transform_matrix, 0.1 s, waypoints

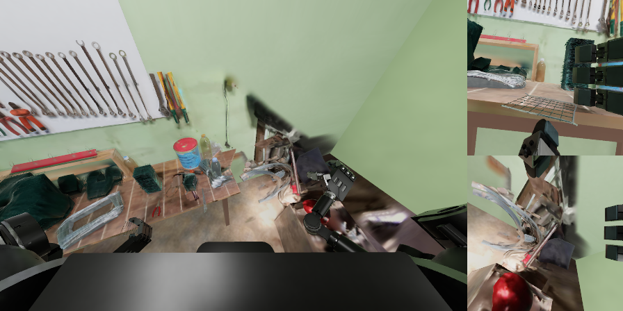R 524 -480 235, 61 20 -77, -20 98 10, 114, tips -112 -40 144, -161 -173 131, -136 -196 131, -109 -214 122. L 298 586 6, 67 72 -16, 61 -42 67, 53, tips -112 62 134, -116 121 135, -91 141 136, -67 159 128. Base. Camera 40 2 837, 73 1 -68, 0 -100 -1
right matrix: -0.767 -0.195 0.611 0.524 -0.092 0.976 0.197 -0.480 -0.635 0.095 -0.767 0.235; gripper: 0.114; thumb: -0.112 -0.040 0.144; index: -0.161 -0.173 0.131; middle: -0.136 -0.196 0.131; ring: -0.109 -0.214 0.122
left matrix: -0.420 0.611 0.671 0.298 0.547 -0.421 0.724 0.586 0.725 0.671 -0.157 0.006; gripper: 0.053; thumb: -0.112 0.062 0.134; index: -0.116 0.121 0.135; middle: -0.091 0.141 0.136; ring: -0.067 0.159 0.128
base: 0.000 0.000 0.000

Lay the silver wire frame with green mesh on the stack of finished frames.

right matrix: -0.769 -0.192 0.610 0.524 -0.091 0.977 0.193 -0.479 -0.633 0.093 -0.768 0.234; middle: -0.136 -0.195 0.131; ring: -0.109 -0.214 0.123
left matrix: -0.417 0.613 0.671 0.300 0.538 -0.429 0.726 0.590 0.733 0.663 -0.151 0.006; gripper: 0.031; thumb: -0.112 0.067 0.130; index: -0.103 0.105 0.129; middle: -0.078 0.123 0.129; ring: -0.055 0.141 0.122
